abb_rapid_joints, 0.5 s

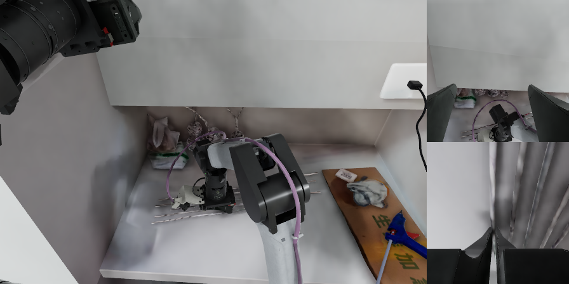R joints 24 117 79 -51 1 -76, 347 -59 13, 2 -1 -100, 98 19 2, 3. L joints -14 72 134 -59 -6 -12, 238 131 602, 99 -12 6, -13 -97 21, 87. Camera -163 -23 720, 76 1 -65, 1 -100 0
T_ROB_R: MoveAbsJ [24.0,117.2,78.6,-51.0,1.0,-76.3], vmax, fine, tool0;
T_ROB_R: g_MoveTo 3.4;
T_ROB_L: MoveAbsJ [-13.5,71.7,134.2,-59.0,-6.4,-11.5], vmax, fine, tool0;
T_ROB_L: g_MoveTo 87.0;

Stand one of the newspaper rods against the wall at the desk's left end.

T_ROB_R: MoveAbsJ [24.1,109.0,78.8,-56.4,-4.8,-73.2], vmax, fine, tool0;
T_ROB_R: g_MoveTo 0.0;
